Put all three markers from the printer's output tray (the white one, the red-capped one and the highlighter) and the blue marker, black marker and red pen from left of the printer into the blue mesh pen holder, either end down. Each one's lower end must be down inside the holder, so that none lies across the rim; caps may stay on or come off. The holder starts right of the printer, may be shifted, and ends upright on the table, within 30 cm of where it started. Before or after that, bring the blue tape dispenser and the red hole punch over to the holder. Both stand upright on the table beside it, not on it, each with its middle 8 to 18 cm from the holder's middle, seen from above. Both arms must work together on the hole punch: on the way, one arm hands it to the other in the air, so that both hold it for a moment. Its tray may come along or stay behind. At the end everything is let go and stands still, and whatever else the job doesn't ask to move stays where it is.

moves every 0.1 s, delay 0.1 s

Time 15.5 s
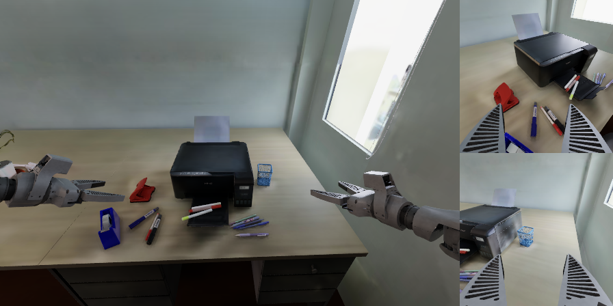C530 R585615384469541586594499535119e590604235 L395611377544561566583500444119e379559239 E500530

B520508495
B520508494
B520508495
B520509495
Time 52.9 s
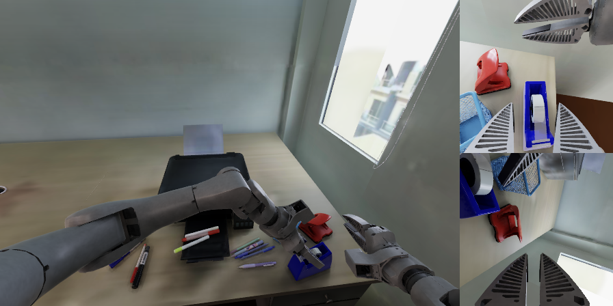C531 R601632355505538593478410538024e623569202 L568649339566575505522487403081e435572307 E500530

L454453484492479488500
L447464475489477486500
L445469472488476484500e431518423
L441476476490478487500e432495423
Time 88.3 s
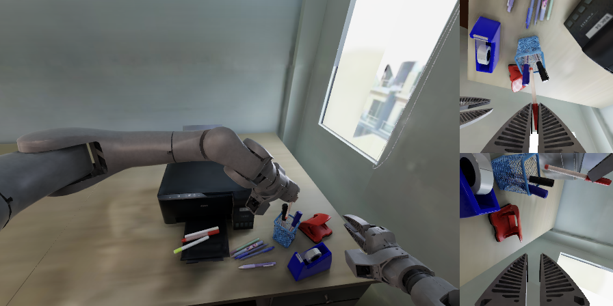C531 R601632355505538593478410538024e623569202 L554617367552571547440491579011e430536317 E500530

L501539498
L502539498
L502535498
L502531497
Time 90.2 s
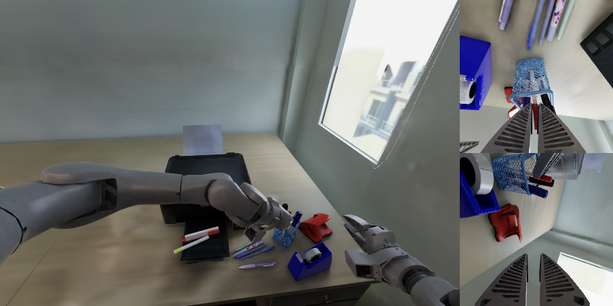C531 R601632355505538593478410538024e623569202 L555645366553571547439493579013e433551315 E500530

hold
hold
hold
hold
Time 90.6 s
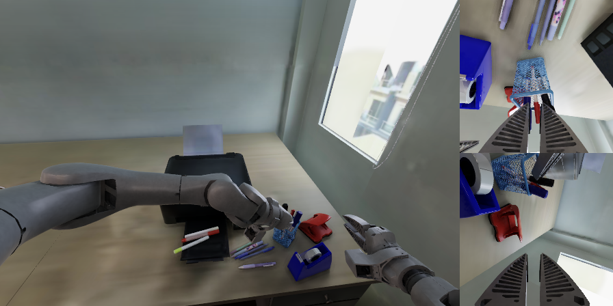C531 R601632355505538593478410538024e623569202 L555645366553571547439493579020e432551315 E500530

L495491496
L491481492
L481467488495492496500
L473458486490486492500
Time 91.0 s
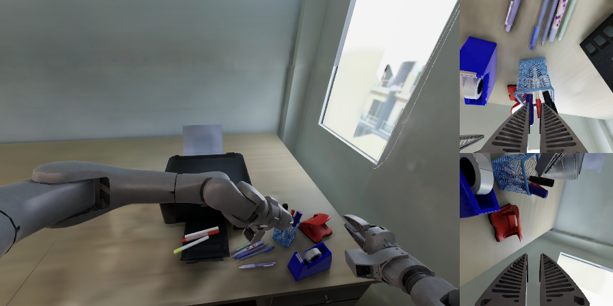C531 R601632355506538593478410538024e623569202 L553640363553571547438495578020e429550314 E500530

L472472488483477486500
L472489492478469481500
L473503492476466480500
L473508492476466480500
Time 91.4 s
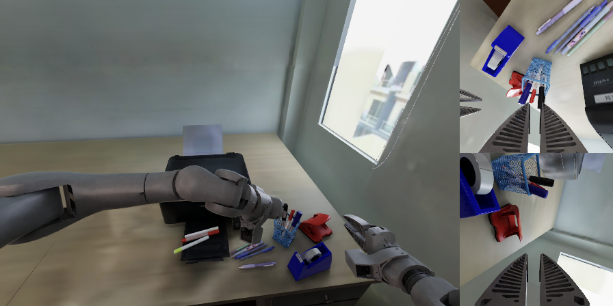C531 R601632355505538593478410538024e623569202 L543629359552571547418528549020e416553308 E500530

L472510491475467480500
L470511491474466481500
L465511492474466482500
L464511491474466482500
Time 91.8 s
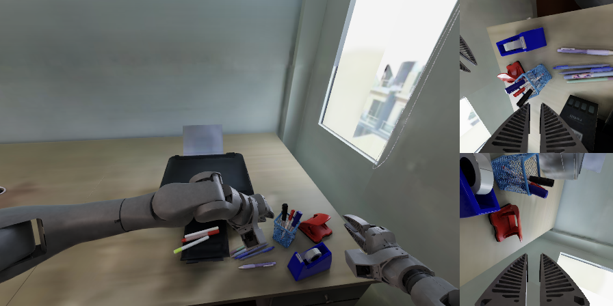C531 R601632355505538593478410538024e623569202 L533631356550573547420560493020e407563297 E500530

L456511491474466484500
L452510490473466486500
L444510489473466487500
L439509489473465487500
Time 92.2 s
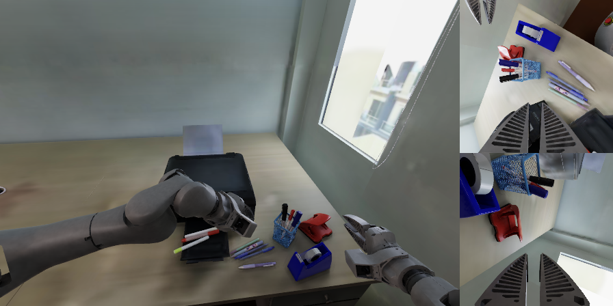C531 R601632355506538593478410538024e623569202 L516632354546578542453562437020e399566286 E500530

L431510488474466488500
L428511488475468488500
L427515486476471489500
L426519485477472489500
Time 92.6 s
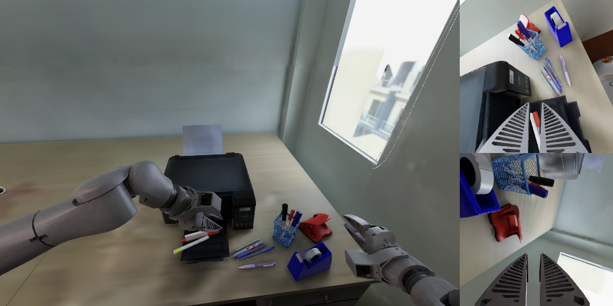C531 R601632355505538593478410538024e623569202 L489632352545582535501539408020e389563270 E500530

L429523485479475489500
L432526484479477489500
L450528486483483491500
L465527490488488493500
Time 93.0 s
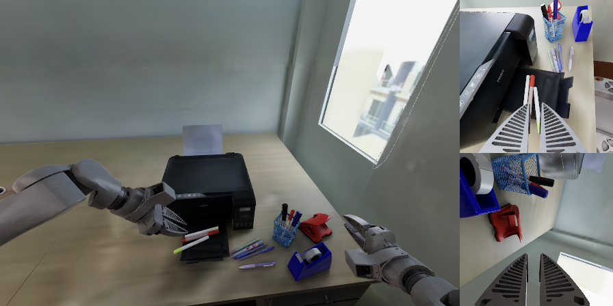C531 R601632355505538593478410538024e623569202 L461638349547584529538510408020e383560253 E500530

L484518495494494496500
L496514497497498498500
L502506499
L501500502
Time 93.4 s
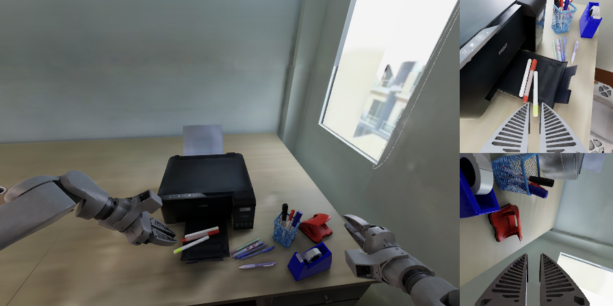C531 R601632355505538593478410538024e623569202 L454646347548584525546500411020e383562250 E500530

L501497502
L501498502
L501498502
L501498502
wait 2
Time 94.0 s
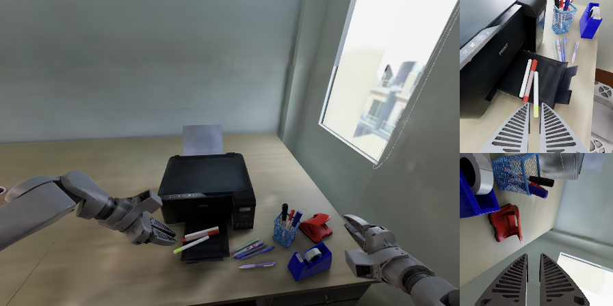C531 R601632355505538593478410538024e623569202 L454646348549584525546500411020e383563250 E500530

hold
L505508502
L509517504
L511521507
L511522509
L508518507
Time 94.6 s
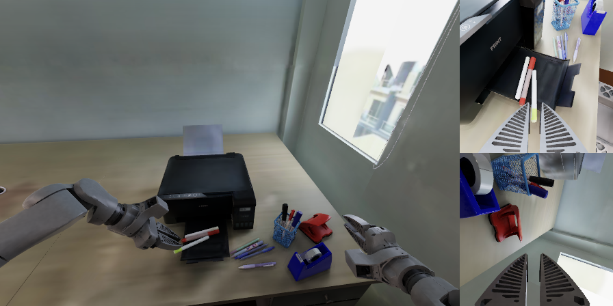C531 R601632355505538593478410538024e623569202 L459655348549584524546500411020e385567253 E500530

L504513506
L501510503
L500508502
L500507501
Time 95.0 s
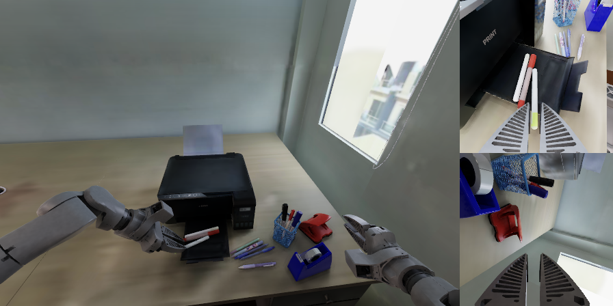C531 R601632355505538593478410538024e623569202 L460659350549584525546500411020e386570254 E500530

L500506501
L499504501
L499502501
hold
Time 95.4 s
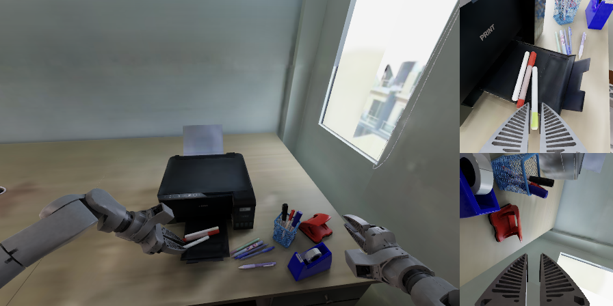C531 R601632355505538593478410538024e623569202 L460661350549584525546500411020e387570254 E500530

hold
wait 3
L500501500500499500481
L500501499500499500481
L500500499500499500492
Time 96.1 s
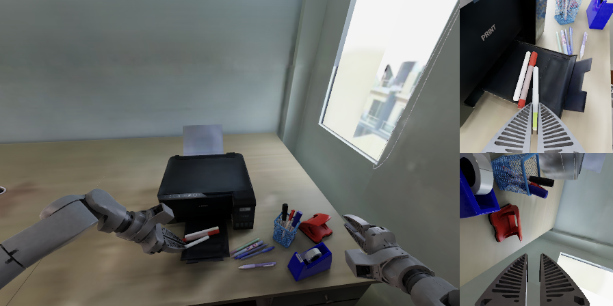C531 R601632355505538593478410538024e623569202 L460661350549583526546501411009e387571254 E500530

L499500499500500500492
L499500500500500500492
L500488500
L500477500
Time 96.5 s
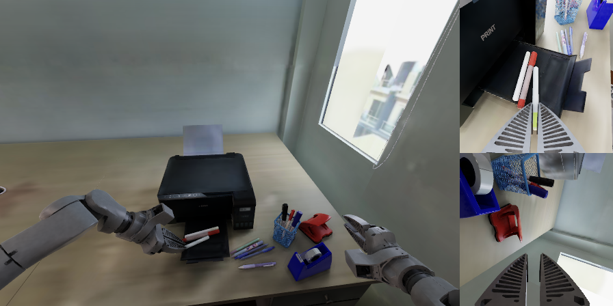C531 R601632355505538593478410538024e623569202 L460660350549583526546501411009e387570254 E500530

L513462500505508503492
L525452501510515506492
L542460503518525511492
L554472504524533514492
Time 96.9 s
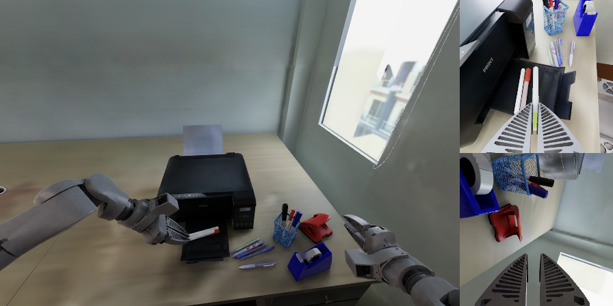C531 R601632355505538593478410538024e623569202 L467647349547584526532511406009e385565257 E500530

L563473507527537514492
L564473510527537514492
L566470513529537512492
L569466515530537511492
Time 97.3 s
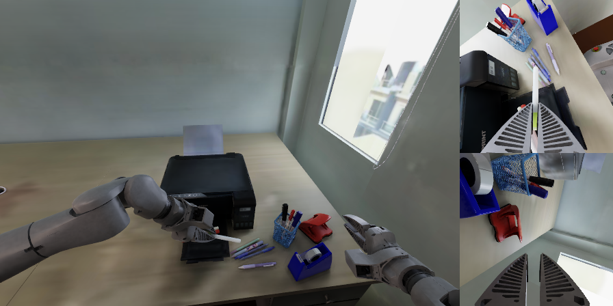C531 R601632355506538593478410538024e623569202 L494640350544583534472549417009e390564271 E500530

L567467511529536511492
L566464511530535510492
L561466511530535511492
L558468510528536513492
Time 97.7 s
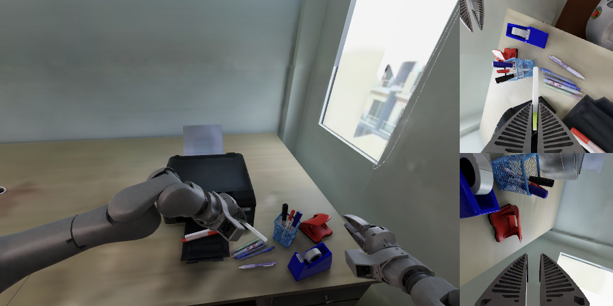C531 R601632355505538593478410538024e623569202 L518630354550575543432565467009e398565285 E500530

L555467511527536515492e526481542
L552467512527536516492
L549466513527537516492
L547469511526537516492
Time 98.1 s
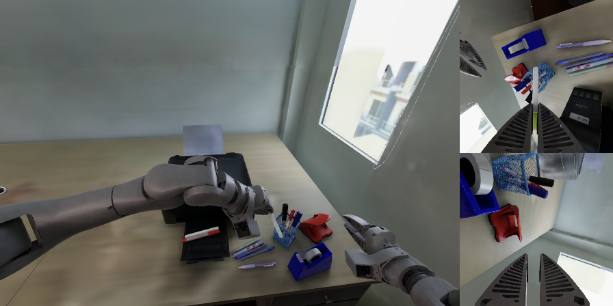C531 R601632355505538593478410538024e623569202 L536621357555572543417551521009e407559299 E500530

L543472510525536516492
L542475509524535517492
L533483507519529514492
L526489505515523510492
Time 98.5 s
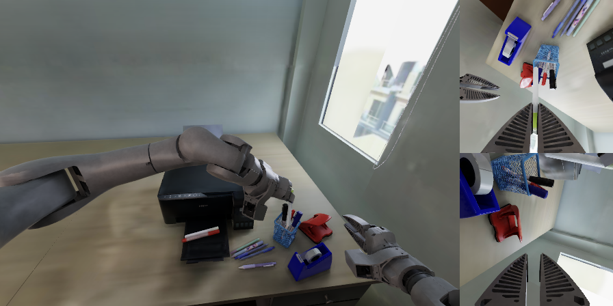C531 R601632355506538593478410538024e623569202 L552613361559571539432518571009e420546312 E500530

L515499502509514506492
L508504500505508504492
L503504499502504502492
L501501498
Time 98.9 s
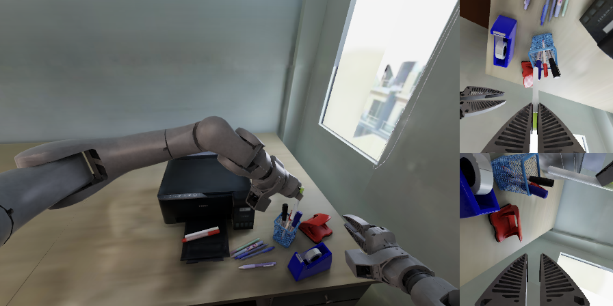C531 R601632355505538593478410538024e623569202 L558613363560571536445504584009e427541315 E500530

hold
hold
L500509500500499500507
L500518500499498499500
L500529498498498499500
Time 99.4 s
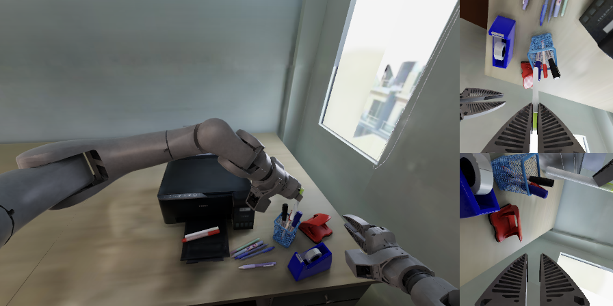C531 R601632355505538593478410538024e623569202 L558615363560571537445503583009e427542315 E500530

L500536498
L500539499
L500538499
L501533498
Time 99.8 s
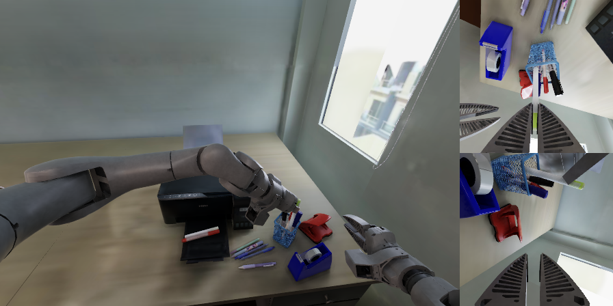C531 R601632355505538593478410538024e623569202 L558628363560571537444504583009e428549314 E500530

L501528498
L502523498
L501520498
L502515498
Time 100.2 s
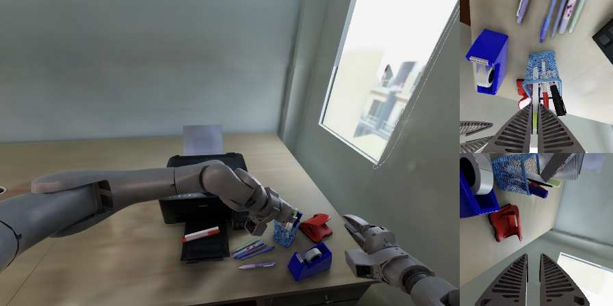C531 R601632355505538593478410538024e623569202 L558639363560571537444505583009e429554313 E500530

L501512498
L502506499
L501503499
hold
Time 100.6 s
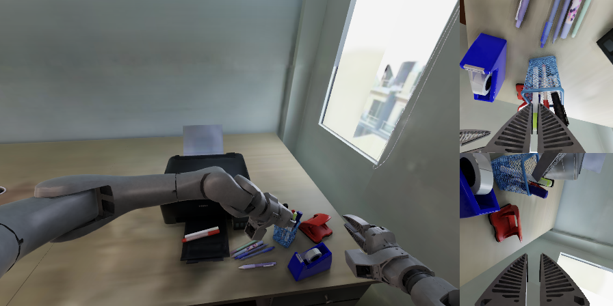C531 R601632355505538593478410538024e623569202 L558643363560571537444505583009e429556313 E500530

hold
hold
L501500499500500499514
L501500499500500499509
hold
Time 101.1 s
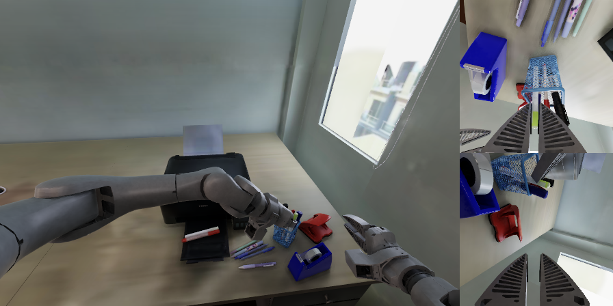C531 R601632355505538593478410538024e623569202 L558643363560571537444505583016e429556313 E500530

hold
hold
hold
L495491497
L489482494
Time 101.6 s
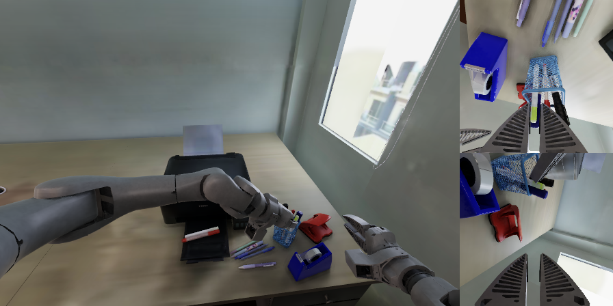C531 R601632355506538593478410538024e623569202 L558643362561571536444506583018e428556312 E500530

L477468491495493498500
L467461487490486496500
L463477487484476492500
L463495488479468489500
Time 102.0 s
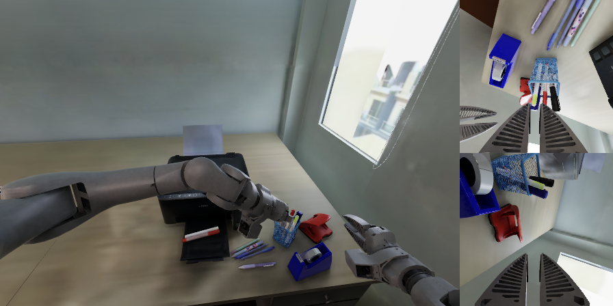C531 R601632355506538593478410538024e623569202 L549630357559571538433517573018e419554309 E500530

L464509489475464487500
L465513490475464486500
L464516491475465486500
L463517491474465485500
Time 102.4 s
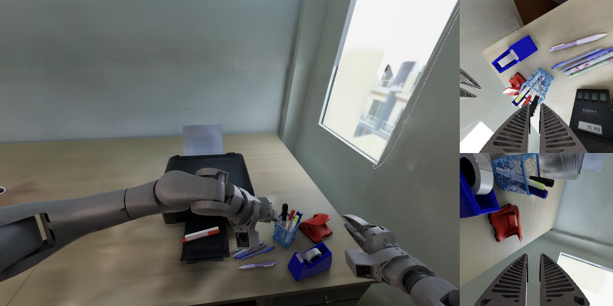C531 R601632355506538593478410538024e623569202 L536631354554573541416549523018e408563298 E500530

L459516495472466486500
L455516496471467486500
L449512502471468487500
L444511503469469488500
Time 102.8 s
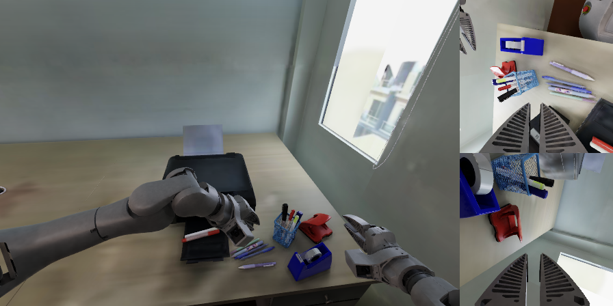C531 R601632355506538593478410538024e623569202 L520635352551578536432563462018e399566287 E500530

L436508508470469489500
L431507510470468490500
L428508510471467491500
L427508509472466492500
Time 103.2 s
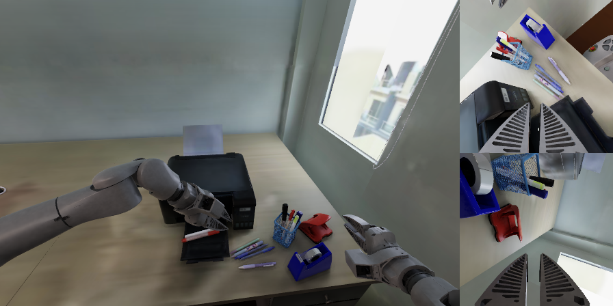C531 R601632355506538593478410538024e623569202 L496636355552582524470544415018e390560277 E500530

L428510507474467492500
L431512506475467493500
L446516505481474495500
L462517505486481496500
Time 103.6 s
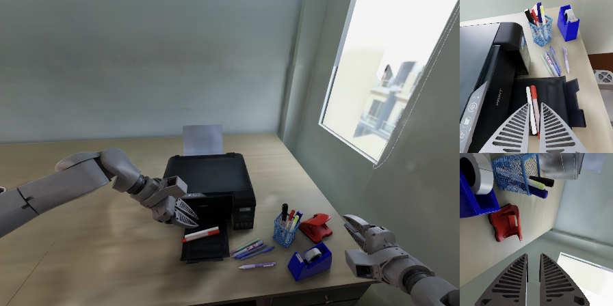C531 R601632355506538593478410538024e623569202 L469640359552583519517512402018e386555270 E500530

L481515503492489497500
L494511502496495498500
L501505500
L502501500
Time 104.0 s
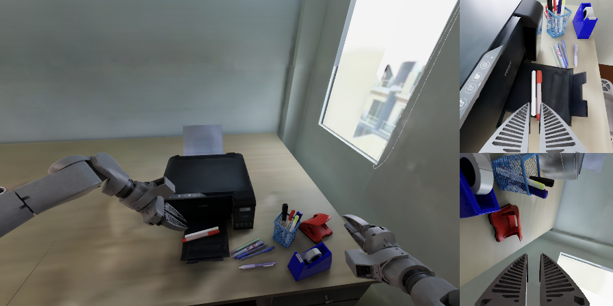C531 R601632355506538593478410538024e623569202 L461645360552584517531501405018e386556269 E500530

L503499500
L503499500
L502499500
hold
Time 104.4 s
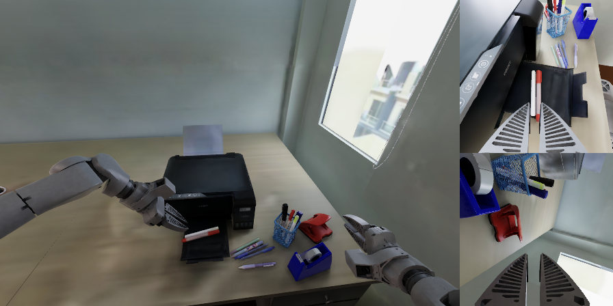C531 R601632355506538593478410538024e623569202 L461646360552584517531500405018e386557270 E500530

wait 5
L505508501500500500522
L510516503500500500522
L512523505501500500513
L513525507
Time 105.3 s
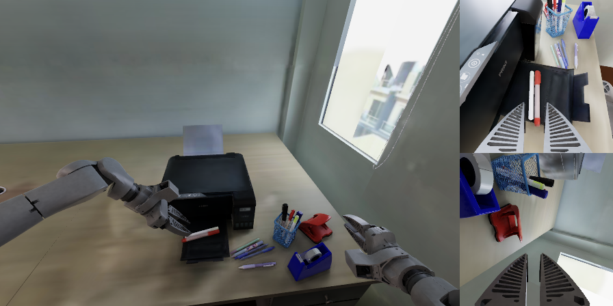C531 R601632355506538593478410538024e623569202 L464650360553583517531499405038e387559271 E500530

L510522504
L506517502
L502513502
L500511501
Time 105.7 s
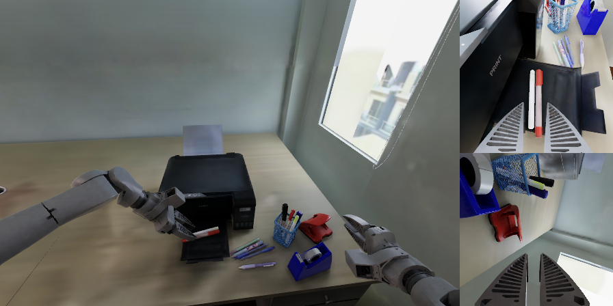C531 R601632355506538593478410538024e623569202 L467658362553583517531500405039e390564273 E500530

L499508501
L499506500
L499505500
L499504500
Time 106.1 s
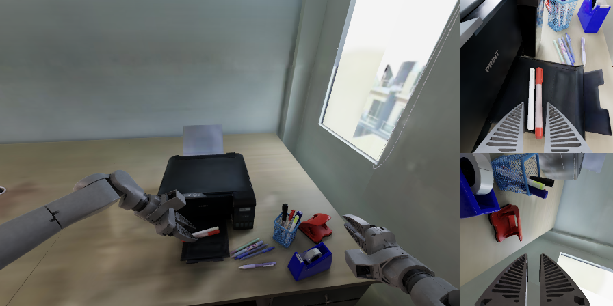C531 R601632355506538593478410538024e623569202 L467660362553583517531500405039e390565273 E500530

L499503500
L499502501
L499502501
hold
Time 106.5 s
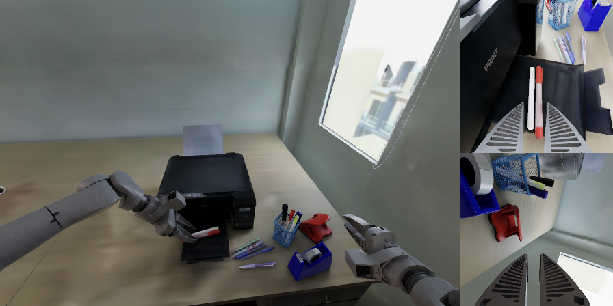C531 R601632355506538593478410538024e623569202 L467661362553583517531500405039e390565273 E500530

hold
hold
L500500500500500500461
L500500500500500500461
L500500500500500500481
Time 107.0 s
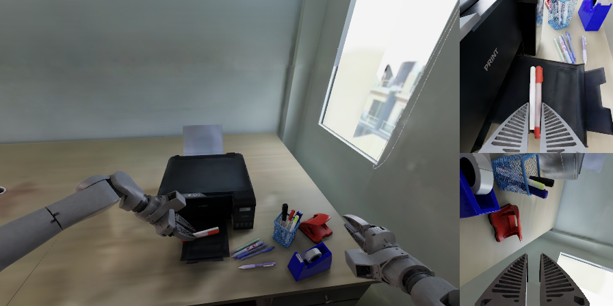C531 R601632355506538593478410538024e623569202 L467661362553583517531500405020e391565273 E500530

L500500500500500500481
L500500500500500500481
L500490500
L501479500
L509461497504506502490
